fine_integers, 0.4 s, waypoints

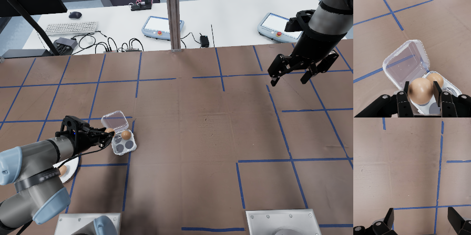R 512 -352 291, -14 -5 -99, -1 -100 6, 87. L 432 303 117, 54 -30 -79, -46 -89 3, 41. Camera 222 -14 694, 42 4 -91, -2 -100 -5
51240,-35174,29068,30790,-186,-2183,8749,43160,30320,11674,27353,-6439,9302,4145

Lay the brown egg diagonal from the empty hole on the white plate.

51243,-35174,29072,30790,-186,-2182,8754,42534,29686,14956,28459,-6737,7405,3168
